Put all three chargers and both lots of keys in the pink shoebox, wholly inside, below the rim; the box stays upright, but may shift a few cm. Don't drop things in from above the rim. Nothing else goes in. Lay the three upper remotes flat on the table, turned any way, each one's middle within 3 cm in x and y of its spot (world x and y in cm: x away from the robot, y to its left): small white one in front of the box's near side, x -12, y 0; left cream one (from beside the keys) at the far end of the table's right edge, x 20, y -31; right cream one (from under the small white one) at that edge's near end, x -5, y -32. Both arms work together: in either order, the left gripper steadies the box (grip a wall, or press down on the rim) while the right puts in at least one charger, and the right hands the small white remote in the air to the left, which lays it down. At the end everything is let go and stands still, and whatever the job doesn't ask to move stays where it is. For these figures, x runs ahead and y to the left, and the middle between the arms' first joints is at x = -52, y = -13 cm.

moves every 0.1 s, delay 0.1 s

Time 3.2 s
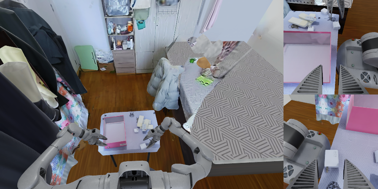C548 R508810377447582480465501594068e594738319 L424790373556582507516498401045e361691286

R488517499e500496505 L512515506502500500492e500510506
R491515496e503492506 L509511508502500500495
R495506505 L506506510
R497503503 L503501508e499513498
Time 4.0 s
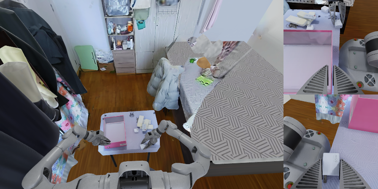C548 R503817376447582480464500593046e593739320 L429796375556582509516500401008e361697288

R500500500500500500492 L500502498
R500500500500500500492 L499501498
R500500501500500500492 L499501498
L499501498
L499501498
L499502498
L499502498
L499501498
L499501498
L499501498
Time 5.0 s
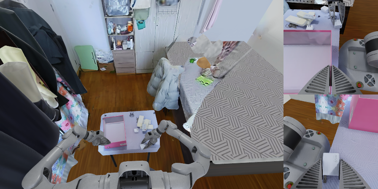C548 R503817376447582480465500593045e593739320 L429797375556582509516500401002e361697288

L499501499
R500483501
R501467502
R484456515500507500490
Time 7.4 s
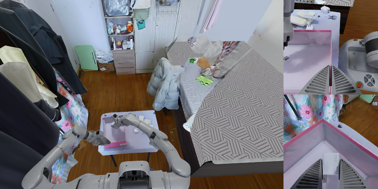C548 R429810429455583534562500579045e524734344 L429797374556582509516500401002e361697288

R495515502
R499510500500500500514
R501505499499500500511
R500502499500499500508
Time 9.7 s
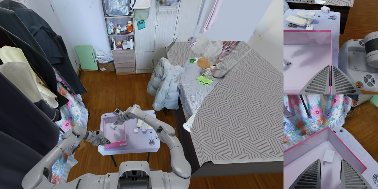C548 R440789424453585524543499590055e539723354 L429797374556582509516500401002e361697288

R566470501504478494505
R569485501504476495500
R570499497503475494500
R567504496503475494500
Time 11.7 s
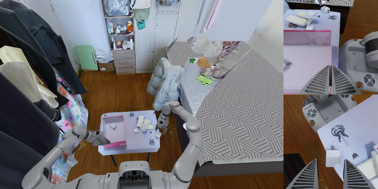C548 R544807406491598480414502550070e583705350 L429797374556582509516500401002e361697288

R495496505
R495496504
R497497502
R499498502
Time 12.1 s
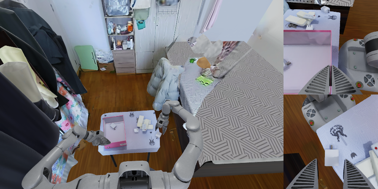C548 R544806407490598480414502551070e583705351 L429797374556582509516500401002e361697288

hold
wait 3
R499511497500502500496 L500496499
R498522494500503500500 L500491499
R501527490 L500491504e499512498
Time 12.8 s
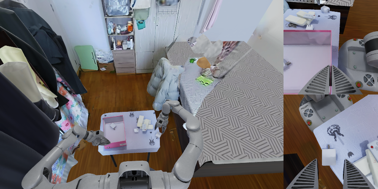C548 R542807408488598482415499553068e583705350 L429796374556582509516500401002e361697288

R502526490 L501495508e500519502
R501523491e498500501 L503494517
R502520493e497497502 L501493521
R498505502 L499495521
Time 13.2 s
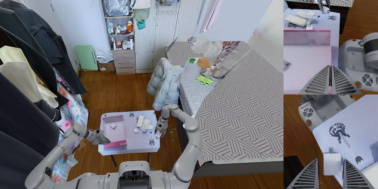C548 R542817404489597481415501553066e583707350 L429795376556582507516498401002e361701289

L499497519
L500501512
R501501499 L500504507
R501501499500501500470e500494501 L500504504
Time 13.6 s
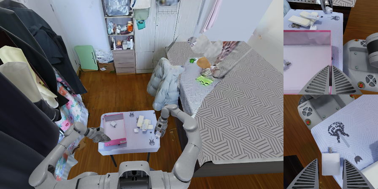C548 R542818404489598481415501553066e582707350 L429796380556582508516499401002e362704292

R501500499500501500470e500494501 L499501504
R499497502500500500488 L499500503
R499500499500500500489 L499500502
R500503498500500500489 L499500502
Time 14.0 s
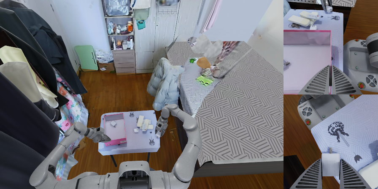C548 R542817405489598481416501554048e582705351 L429797381557582508516499401002e362705293

R501502498500500500489 L499501503
R502501499 L499500502
L499500502
L499500502
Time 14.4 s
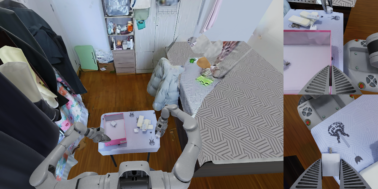C548 R542818404489598481416501554048e583705351 L429797381557582508516499401002e362705293

L499500502
L499500502
L499500502
L499500502
L499500502
R500483500 L499500502
R499467501
R476460503500507500490
R455462503500513500490
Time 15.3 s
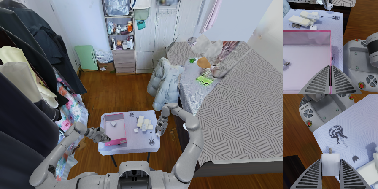C548 R540810404489598481417501555048e584700351 L429797381557582508516499401002e362705293

R445464502500514501490
R443465502501514500490
R441466502501514500490e485471511
R440466502500514500490e479471513
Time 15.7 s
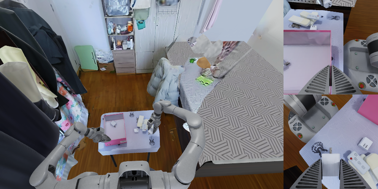C548 R519797404485597484430501572048e583691353 L429797381557582508516499401002e362705293

R442466503501514499490
R440467502501514500490
R441468500500514500490
R441470500500514500490
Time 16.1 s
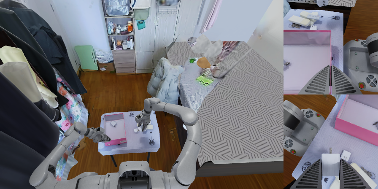C548 R496783404482598488448501585048e572682357 L429797381557582508516499401002e362705293

R438474500500514500490
R437479500500515499490
R436488501501516499490
R434495499500517500490
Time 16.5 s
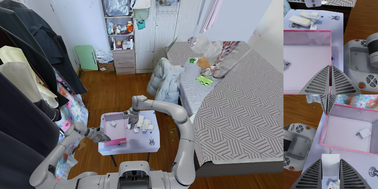C548 R471773404479598493468501595048e555679362 L429797381557582508516499401002e362705293

R441518496499515500490
R448538496499513500490
R467555493498509500490e465550497
R483565491498506500490e480554495
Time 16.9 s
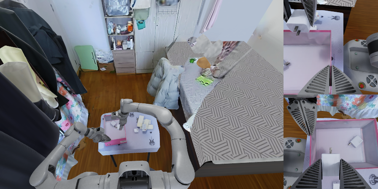C548 R449780404478598499489499599048e536687362 L429797381557582508516499401002e362705293

R495568493498504500490
R497562494498502500490
R498551496499502500490
R497542496
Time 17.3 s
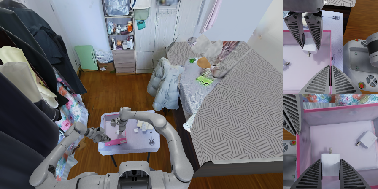C548 R447804403479598499494500600048e530703360 L429797381557582508516499401002e362705293

R498531497
R499523497
R499512498499500501514
R499505499500500500511
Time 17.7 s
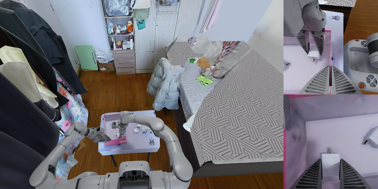C548 R447815402478598498495501600049e529710358 L429797381557582508516499401002e362705293

R499502500500500500507
R500502500
R500502500
R500502500
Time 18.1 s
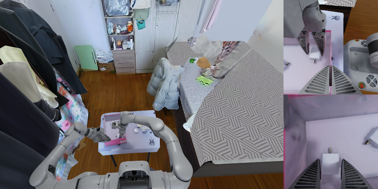C548 R447815402478598498495501600056e528711357 L429797381557582508516499401002e362705293

hold
hold
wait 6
R501483500500501500500
R503465500500502500500
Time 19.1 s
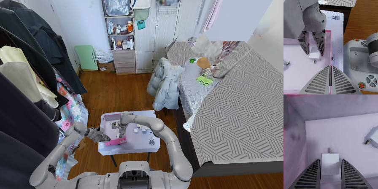C548 R447815402478598498495501600056e529710358 L429797381557582508516499401002e362705293

R506447502502507502500
R510439504503512503500
R518439504503516503500
R521442503503518503500
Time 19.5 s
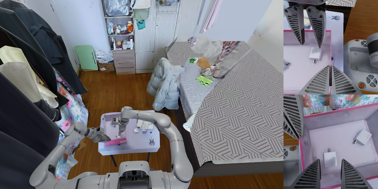C548 R448794403475597504508498600056e536703361 L429797381557582508516499401002e362705293

R529456501503522503500
R534472498503527504500
R538477502506532506505e555500496
R545480503507538507505e569497491
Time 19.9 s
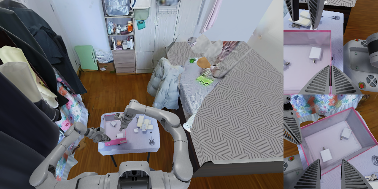C548 R454780404471595514532495595057e546702362 L429797381557582508516499401002e362705293

R554488504507545508500e578500485
R565495504507550507500e579498480
R572512502505551507500e574484479
R569526499504548507500e557470482
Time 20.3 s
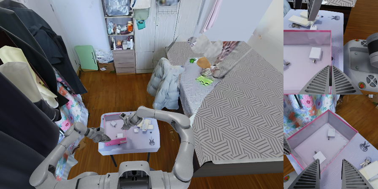C548 R464779406471589534566493575060e563701360 L429797381557582508516499401002e362705293

R556538501505543507500e534470488
R547547503507540508500e512477496
R539549503506534507505e498489502
R531547503506528506505
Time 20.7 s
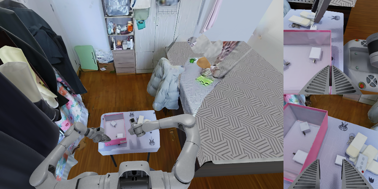C548 R481794407484586548593497537061e575696357 L429797381557582508516499401002e362705293

R519533503505519504500
R505520499503509503500
R501510499501503501500
R502504499e496498502
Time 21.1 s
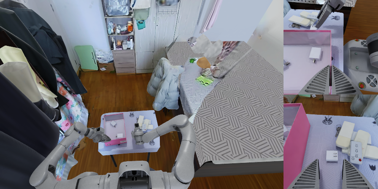C548 R488806408491582556599501515063e571698358 L429797381557582508516499401002e362705293

R501501499
hold
R502499500
R503499500
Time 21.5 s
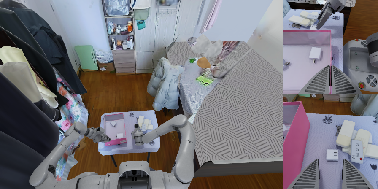C548 R487807408491582556599501515063e570698358 L429797381557582508516499401002e362705293

R502500500
hold
hold
hold
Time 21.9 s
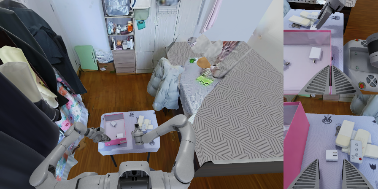C548 R488807408491582556599500515063e570698358 L429797381557582508516499401002e362705293

hold
R500510508500501500494
R500521516500501501494
R500524513
R500521508e486497505
R499517506e484492507
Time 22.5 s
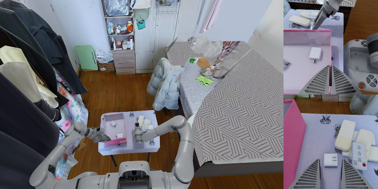C548 R489814413492583556599501513058e568700358 L429797381557582508516499401002e362705293

R495506512
R497503508
R499502502
R499503498499499499472
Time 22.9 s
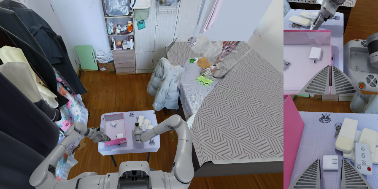C548 R488816416491582557599501513058e564699360 L429797381557582508516499401002e362705293

R500503497499499500472
R499502498500500500490
R500501499500500500490
R500501498500500500490
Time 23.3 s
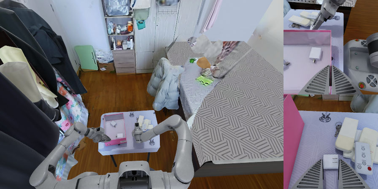C548 R488817416491582556599501514041e564698360 L429797381557582508516499401002e362705293

R500501499
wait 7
R499485497
R499469496
R490449501
R482439505e491456505
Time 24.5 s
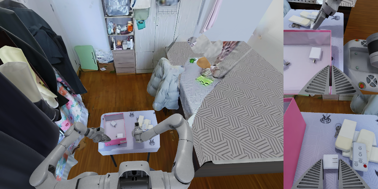C548 R487810414492583555599501514041e565694360 L429797381557582508516499401002e362705293

R476437507501501500490e483454505
R470435508
R463444508502501500490
R457452508501503500490
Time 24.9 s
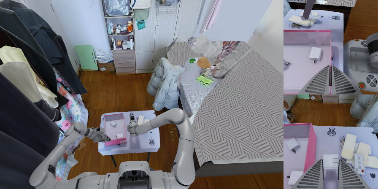C548 R477787415493583555599501512041e558680361 L429797381557582508516499401002e362705293

R447470509501503500490e446485504
R440484510501503500490e436491501
R439503509502502500490
R443520507502502500490
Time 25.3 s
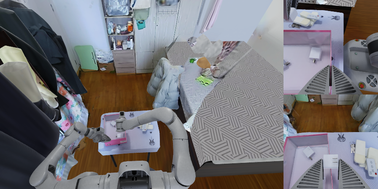C548 R456777418495583556600501506041e539677362 L429797381557582508516499401002e362705293

R462546499
R477559496499501500490
R491559498
R494554498e491549492
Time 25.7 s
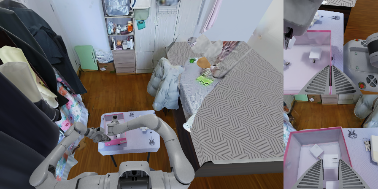C548 R444795419497583556600501504041e524691359 L429797381557582508516499401002e362705293

R497544498e495542492
R500539496
R498526499
R498518500
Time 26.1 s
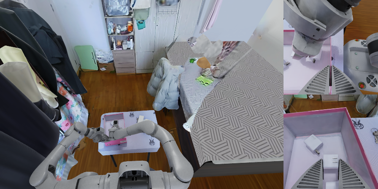C548 R443812418497583556600501504041e521705356 L429797381557582508516499401002e362705293

R498509501500500500514
R499502501500500500511
R498499501501500500507
R498499501
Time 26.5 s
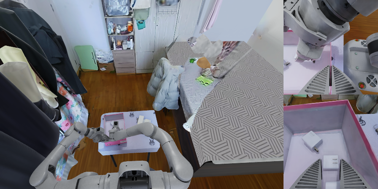C548 R443816418498583556600501503049e520709355 L429797381557582508516499401002e362705293

R499499502
R500498503
R500498502
hold
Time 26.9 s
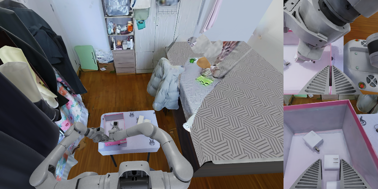C548 R443815418497583556600501504049e520708355 L429797381557582508516499401002e362705293

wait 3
R500483499 L499500501501500501524
R500466497 L499500501501500501524
R499446499 L500500500500500500516
R501437500
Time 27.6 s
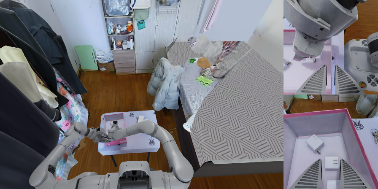C548 R443807417497582557600500504049e522702357 L429797381556582509516500401023e362705292

R511435501500501500500 L496488499500500500505
R521436499499501500500 L493477498500500500505
R540453498499502501505 L493474496499501500506
R556471496500503501505 L492477495499501500505
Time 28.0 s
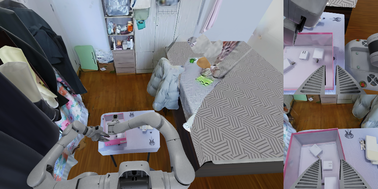C548 R449784416498583556600500503050e529683360 L427790382556582510516501401029e361701292

R565492491499504500506 L494480498499500500505
R565503491498503500505 L496488496
R561514492499502501506 L499493498
R559520492499503501500 L500497499e500504497
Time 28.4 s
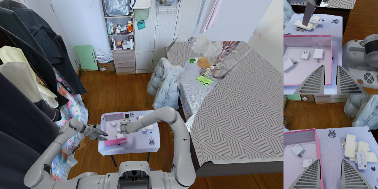C548 R474783414501584554600500499057e548674362 L424784381556583509515500401033e361697291

R554526490498503501500 L501499498e500506497
R549529492 L501501498
R541526493499502501500
R534523492
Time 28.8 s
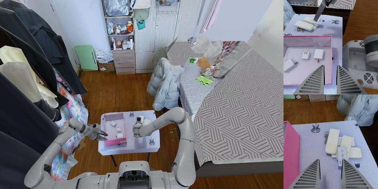C548 R497794412502584553600500496059e563674360 L424783381556583509516500401033e361698290

R523518493499501501505e510498496
R516513493499501501505e504496498
R507504497
R501500498
